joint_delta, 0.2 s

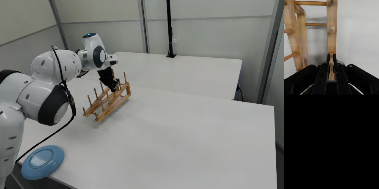R joints -30 35 50 -85 -34 119 29, 732 95 149, 19 -1 -98, -6 -100 -1, 9. Camera -11 -626 736, 69 49 -54, 50 -85 -13

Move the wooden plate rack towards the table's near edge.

R419445561399524545373491
